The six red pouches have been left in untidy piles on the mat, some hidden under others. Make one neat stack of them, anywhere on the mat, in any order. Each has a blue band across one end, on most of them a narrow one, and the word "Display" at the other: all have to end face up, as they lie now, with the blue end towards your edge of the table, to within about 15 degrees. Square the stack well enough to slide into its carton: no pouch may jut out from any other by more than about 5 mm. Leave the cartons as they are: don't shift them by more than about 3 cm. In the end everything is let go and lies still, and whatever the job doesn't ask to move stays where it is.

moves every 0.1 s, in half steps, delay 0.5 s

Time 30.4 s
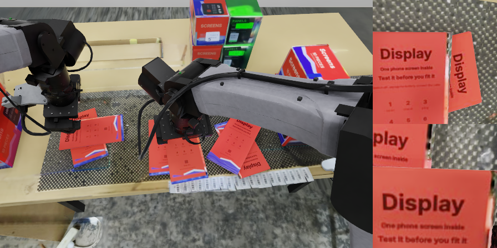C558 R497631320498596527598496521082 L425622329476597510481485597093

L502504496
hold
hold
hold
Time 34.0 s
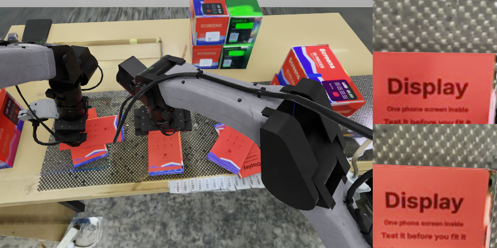C558 R485638328500597526599496513093 L424637325474596494480501598082

R496468505506500505500 L503472508509500499500
R493448507509500509500 L502458510513500498500
R491428509511500512500 L503442515518500497500
R490408510514500517500 L504426519524500496500
R497398509514502517500 L510422518522506497500
R504390509513506515500 L515428511518512497500
R540402509512516514500 L541442503510536500500
R573420507508526511500 L564452497507558500500
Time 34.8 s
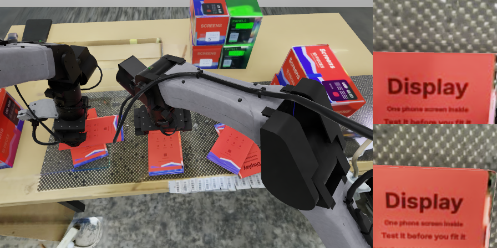C558 R485638328500597526599496513093 L424637325474596494480501598082

R612438507508538511500 L595458492506586501500
R632448518512548514500 L608464488506602501500
R638456523513554515500 L612474490506610501500
R630460526517554517500 L613480497508612501500
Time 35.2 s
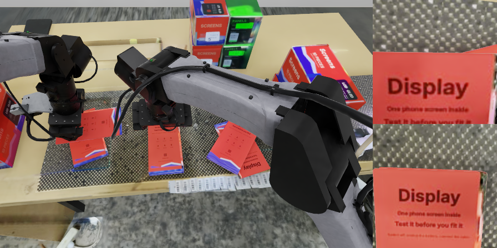C558 R484631329497596529599499512093 L424630326475597500483496598082

R624466528520554518500 L616482502512614499500
R625470525521552517500 L617482504513616498500
R614474523521548517500 L621482506515616497500
R602474524522544514500 L624482506515616494500
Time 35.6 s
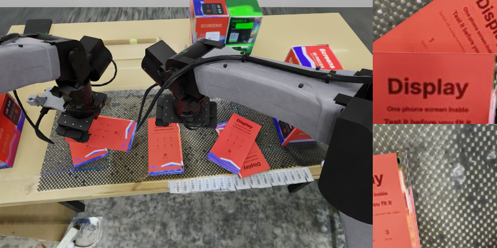C558 R503627327504596527600498495093 L438628323476597506523499597082

R568474524521532512500 L617482506515610494500
R541474520518522512500 L611480505517602493500
R519474516517512510500 L585480509516576491500
R508472511516506509500 L564482511516554491500
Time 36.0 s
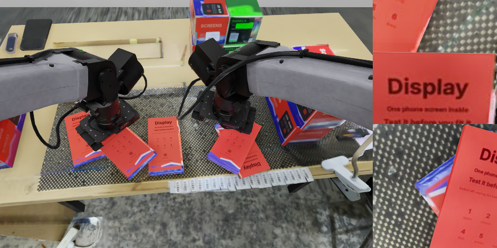C558 R525627328509596527595500468093 L454629319481597515572504569082

R505470511516504509500 L542482515513532491500
R505470511513504508500 L530482515513518491500
R506470508513504508500 L528482512513510491500
R506470508513504508500 L526482513513506491500
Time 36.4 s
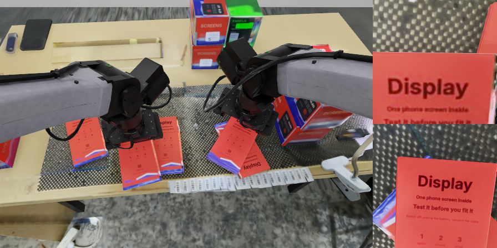C558 R536628329512595529588503453093 L469630317490597522597504524082

R504474509512502506500 L526482513513506491500
R501482509508502504500 L526482513512504489500
R499496506 L522482511512504489500
R500504500 L516484509509502491500
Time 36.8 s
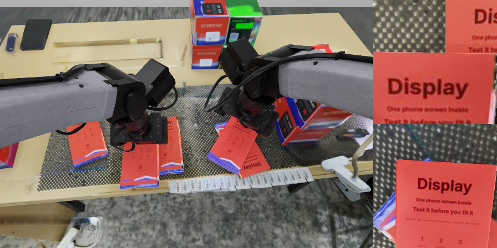C558 R536627330512595530588504452093 L472630317494597523600504508082

R502506499 L509484506508500494500
R502506499 L506486505505500497500
R502504499 L502492503
hold
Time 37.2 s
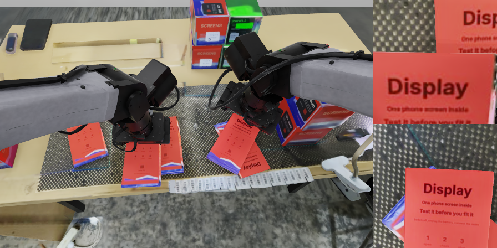C558 R537623331509593535587510452093 L474630317496597525600503506082

hold
hold
hold
hold
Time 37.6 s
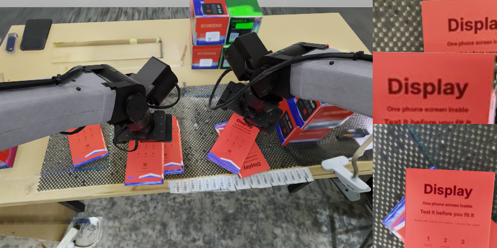C558 R537624331509593535587510452093 L476628318499596529600500505082

hold
R502510499496500498500 L503504505
R503520498 L508506511
R509544496488500494500 L525514529498494501500
R514568495482502491500 L539522546497492502500
R514580492479500488500 L541534545493490505500
R510574490480500489500 L529544528491490509500
R504554492485498493500 L514542510490490510500
R504544492488498494500 L505536504490492510500
R503536493491498494500 L501534504491492509500
R501530494492498496500 L498534504491492509500
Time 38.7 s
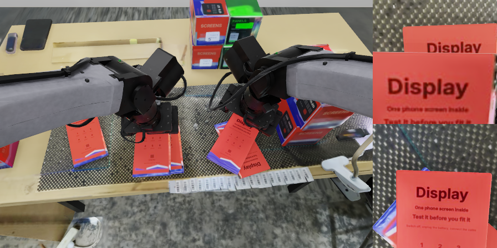C558 R538628331512594531586506450093 L481627324501595532600497506082

R502524496493498497500 L498532501492494510500
R500520497493498497500 L496532498492494510500
R499520496493498497500 L495528496492496510500
R499518496495498496500 L492528496492496510500
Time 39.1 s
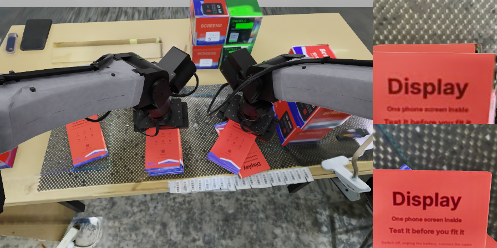C558 R540635329515596524586499449093 L485629328501595530600497508082

R499516496495498496500 L491528497494496509500
R499512498 L491528497494496509500
R499506498 L489528495494496509500
L491524497494496509500
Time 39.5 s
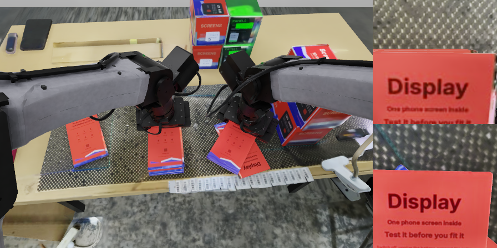C558 R540636329515596524586499449093 L486630329500596529600497509082

R495496503 L493514497497496507500
R495496503
R496496505
R498496504
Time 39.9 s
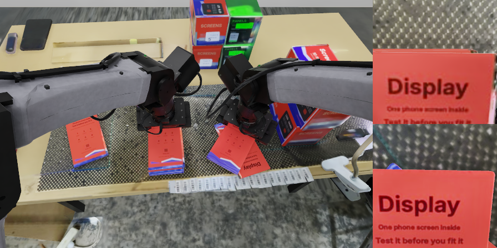C558 R540639329517596521586496449093 L486631329499596528600498510082

hold
hold
hold
hold
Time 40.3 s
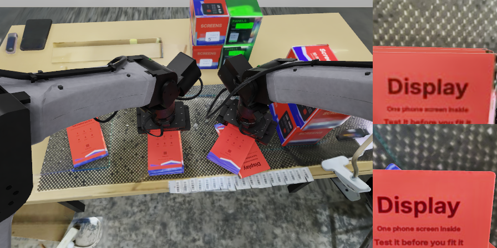C558 R540639329517596521586496449093 L485634328495596526599502511082

R500500500500500500483 L500498500499502498514
R500500500500500500483 L500498500499500498513
R500500500500498500490 L500498500499502498509
R500500500500500500495
R500500500500500500495
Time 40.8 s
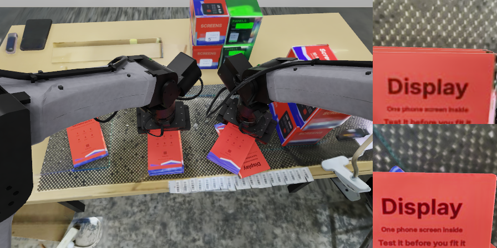C558 R540639329517596522586497449093 L485634328495596526599502512082

R499500498500500500495
R500500500500500500505 L502492499500500497500
L503484500502500496500
R498494501501500502500 L505466504505502494500
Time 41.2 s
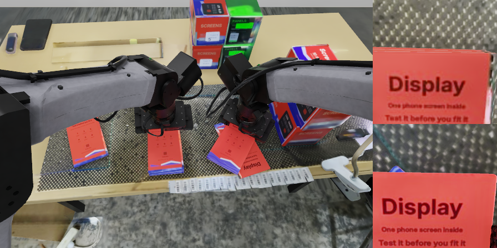C558 R540639329517596522586497449082 L485634329495596527599502512093

R497486502504500502500 L506448505510502490500
R496470505508500504500 L510426508515500487500
R495452511513500508500 L511406509519502485500
R493434515517500510500 L499414508515500487500
R490414517522500514500 L486430508510498490500
R482410513521496512500 L449454507507492495500
R475416506514492510500 L412468510505488497500
R447434493506476505500 L373478513506482498500
R420450476500462500500 L357486515508480497500
R387466460494444499500 L358492521509480496500
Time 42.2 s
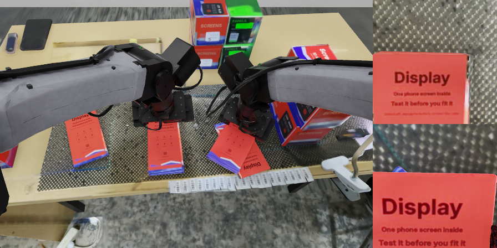C558 R540637330516596524586498450082 L486624330500594533599496512093

R372480453491436497500 L366494528513482494500
R369500452487432492500 L370498530515484494500
R370516447483430490500 L371500529515486494500
R382522446483434490500 L381498529517488496500
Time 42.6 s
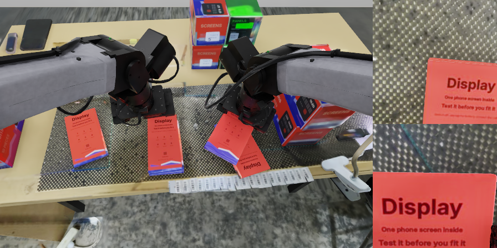C558 R535628333511594531589505454082 L471622330496595532598498520093

R393518448484438491500 L392496531517490496500
R425512459487454495500 L428492526517496496500
R454510469489468495500 L459490521515500494500
R482508474489482498500 L487486516514504495500
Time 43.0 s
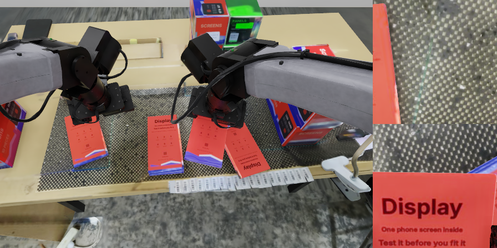C558 R517623329504594535598503480082 L449624332490595531594499533093

R492506479489490498500 L500484514514504495500
R495504479490494500500 L505484511512504496500
R495502482491496501500 L505484511512504496500
R495502482491496501500 L504484509511504495500
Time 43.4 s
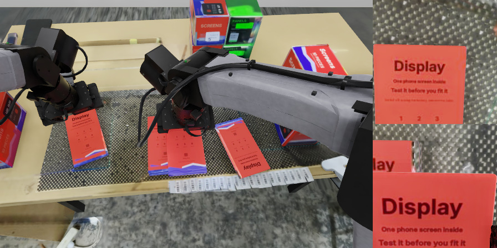C558 R498626324498595532599497513082 L427627335486594531590499544093

R493504480491496501500 L506484508511504495500
R494502485494496502500 L503486508509502496500
R494502487 L501488509508500497500
R497502492 L499496506
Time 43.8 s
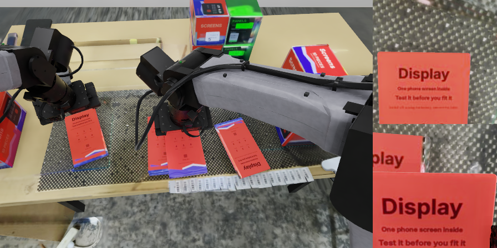C558 R497627324499595531598496517082 L427627335487594532590498543093

R499500496
hold
hold
hold
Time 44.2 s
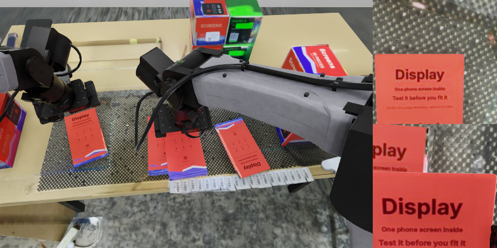C558 R496627322498596528598497519082 L427625336489593536591495541093

hold
R498504504499502498500 L499508498498500501500
R491506509499504498500 L498516497496500501500
R471514525500508500500 L495540493487498502500
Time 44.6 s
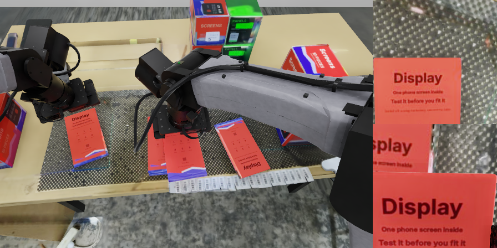C558 R496627321497596527598497519082 L427625336489592537591494541093

R453520538502512499500 L493564493480496502500
R453522538502514499500 L492576489477496502500
R463522531502514499500 L494580487475498503500
R483516517500514497500 L498560490481498501500
R493510515502512496500 L500550493484498501500
R495508513502512496500 L498540494487498502500
R495508513502510496500 L499536496487498502500
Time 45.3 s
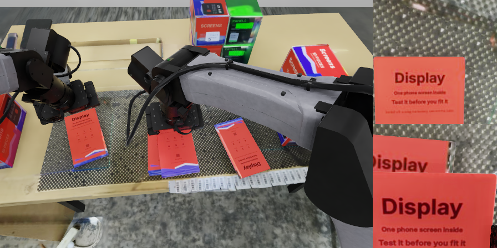C558 R490629325497596527598498518082 L427628336489593534591496542093

R496508512503510498500 L500530497491498501500
R501508509502508496500 L500524497491498501500
R503506508502508496500 L502522499491498501500
R503504508505508497500 L502522499491498501500
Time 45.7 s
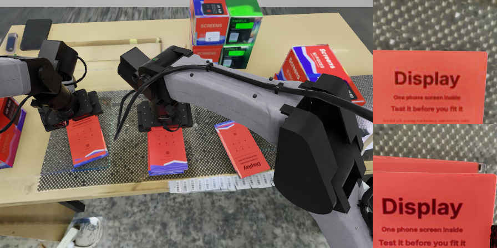C558 R486632327498597526599498515082 L426635334488595527591499543093

R503504508505508497500 L502522499493498500500
R504504509505506497500 L502522499491498501500
R506504508505506497500 L500520497493500500500
R506504508503506498500 L500510497
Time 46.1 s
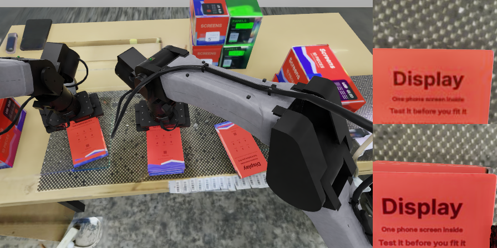C558 R485633328498597526599498514082 L426636334488596526591500543093

R503502508 L499502496
R502502506
R501500504
R500498503
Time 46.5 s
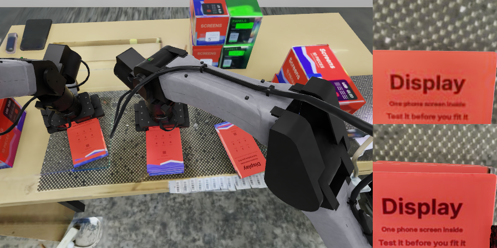C558 R484633328499597526599497513082 L426638334488596524591501543093

R500496503 L499502496
R500496503
hold
hold
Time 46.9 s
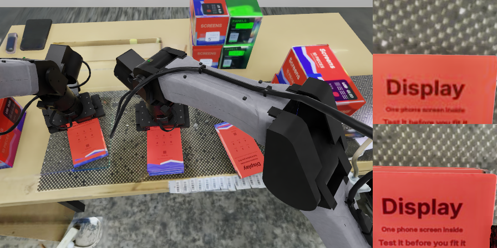C558 R485634329501596527599496511082 L426639335488596524591501543093

hold
R500498500500500500514 L499504498
R500498500500500500513 L499504498
R500492500501500502509 L499504498
R500486500 L499504498
R498468501503500505500 L499504498
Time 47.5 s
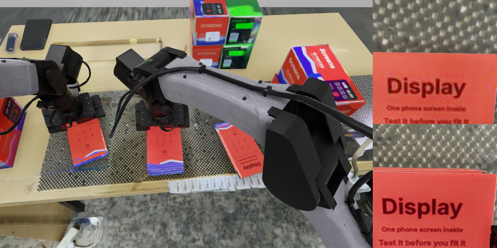C558 R485633329501596527599496511082 L426639334488596524591501542093

R497450502507500507500 L499504498
R495432503510500510500 L499504498
R495412503513500515500 L498504497
R505404504512498514500 L498504497
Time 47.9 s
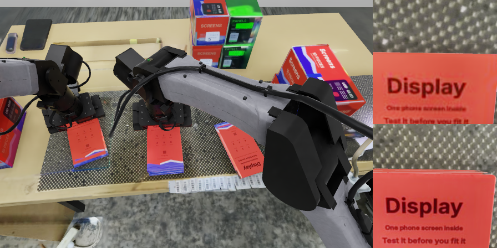C558 R485633329500596528599497511093 L426639334488596524591501542093

R517402500509496513500 L499504496
R558426489503490508500 L499504496
R599456477497484502500 L499504496
R635480477490480500500 L500504497
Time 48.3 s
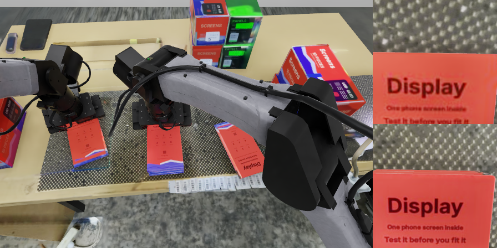C558 R484632329500596528599497511093 L426639334488596523591501543093

R636484486492474506500 L500502497
R630488487492470510500
R626494481494466512500
R613498480495464511500
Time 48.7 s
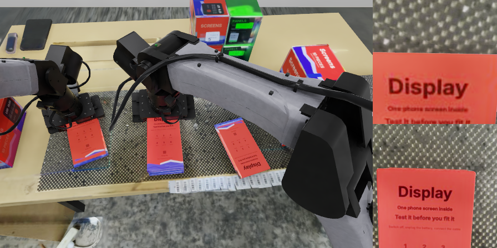C558 R485623329496595531599500512093 L426639334488596523590501543093

R606502480497464509500
R567498488501468512500
R538494491504474512500
R505488497505480514500
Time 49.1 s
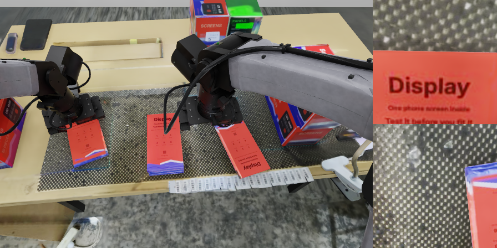C558 R516625324502598520598494518093 L426639334488597523590502543093

R491484497506484513500
R489482498506488513500
R492482499506492513500
R491484497506494513500
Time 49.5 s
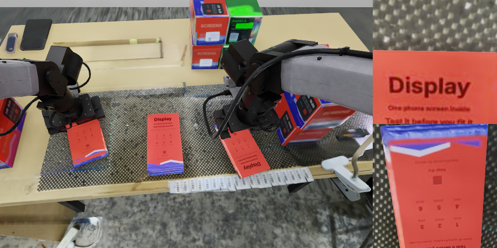C558 R535628321501599514596495528093 L426639334488597523590502543093

R491484497506496513500
R493484497505496511500
R494490502503498508500
hold
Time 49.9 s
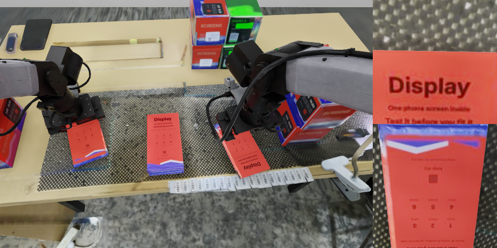C558 R536628321500599514594495534093 L426639334488597523590502543093

R499504498
R500504497
R502504499
hold
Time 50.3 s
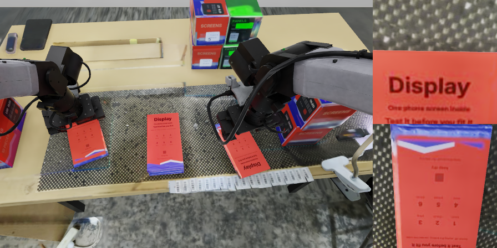C558 R535626320495599516594499535093 L426639334488597523590502543093

hold
R503510498498500497500 L500500500500500500483
R505520497495500496500 L500500500500500500483
R510546493487500492500 L501490504503500500490
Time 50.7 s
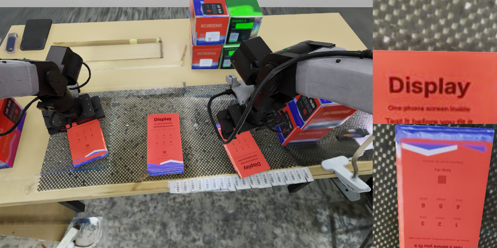C558 R534626320494598516593500536093 L426639334488597523590502543093

R514572488480502489500 L502480506506500501495
R515584487476502487500 L502454513513500498495
R515584482476502487500 L501430519520500498495
R513566484480500489500 L502402523528500498505
R510554486484500491500 L502380528535500498500
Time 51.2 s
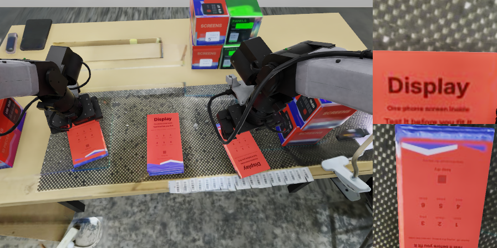C558 R534626320494598516593500536093 L426640334488597523590501543082

R508544487487500492500 L508396519526500499500
R508538487488500494500 L515422507516502499500
R508532490491500494500 L545448491506510498500
R508528490491500494500 L572454481503516500500
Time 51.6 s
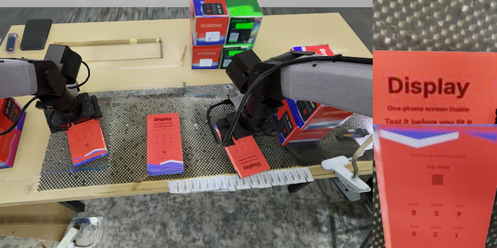C558 R536635319498600508594499535093 L426637334488596525590500543082

R508528490491500494500 L608454473504524499500
R506528488491500494500 L621454467504526499500
R508526490491500494500 L622462461503524500500
R508522490492500496500 L620472458500522500500
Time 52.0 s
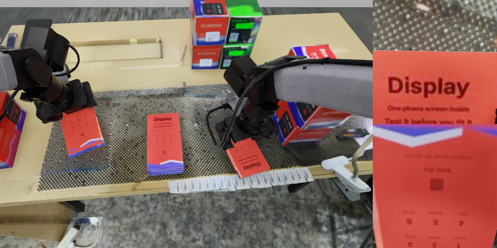C558 R536638319499600506594499535093 L426626336489593534591496542082

R505512494 L617476458500522503500
R504504495 L617478462501522502500
L607478472501518502500
L597486479502516503500
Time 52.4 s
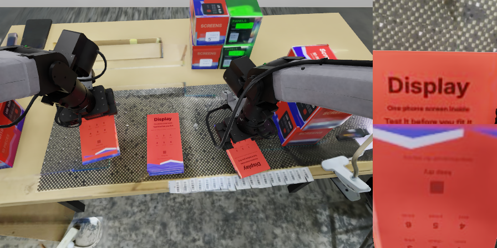C558 R536639319500600505594499535093 L441625331493594532595497530082

L565494489501508504500
L538496495
L513490505
L505486514507496503500
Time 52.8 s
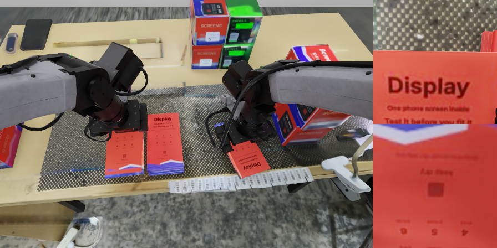C558 R537641318501600502594498535093 L464624321499596529599497511082

L501484516507496503500
L500484517507496503500
L500484517507496503500
L503484518507498503500
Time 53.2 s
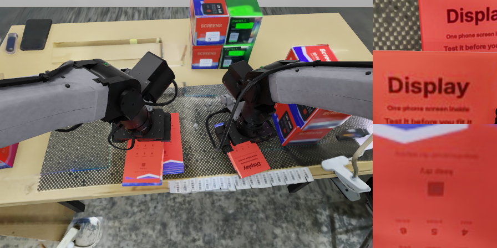C558 R537642317501600502594498535093 L476625317501596527600498503082

L500486514507498503500
L499494508
hold
hold
hold
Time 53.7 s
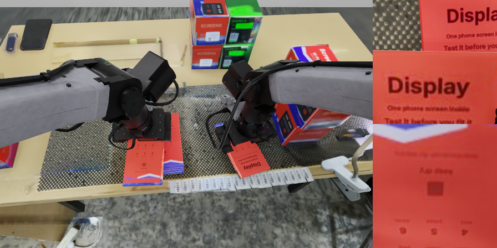C558 R537642317501600502594498535093 L476624317501596527600498504082

hold
hold
R500500500499500498483 L508502504
R500500500499500498483 L512504511499498498500
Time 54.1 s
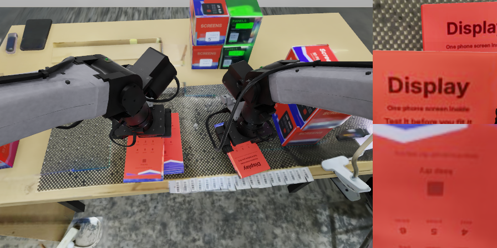C558 R537642317501600502594498535093 L476623319499596530600499505082

R500488503503500500490 L528514527497496500500
R495474506507500503495 L540522536494492502500
R492456510512500506495 L540524536495492503500
R491438516517500510495 L533522526495492503500
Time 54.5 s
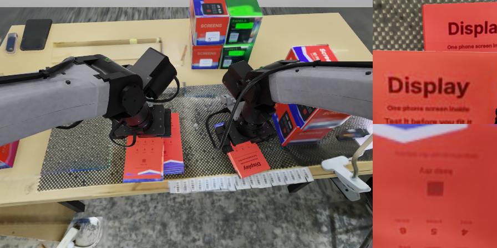C558 R537642317501600502594498535090 L476623319499596530600499505082

R491440516516510509505 L515516511495494503500
R493444515515518507500 L509512506495494503500
R494458512509548506500 L506510501495496503500
R494464512506576505500 L506512501
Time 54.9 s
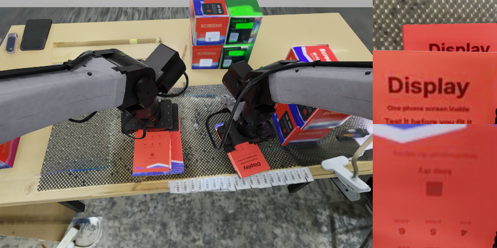C558 R537642317501600502594498535082 L479625323499596529600499507082

R492466513506600508500 L504510499
R491466516506612508500 L503508498
R491468518509618509500 L500506497
R490468521509622509500 L500504497
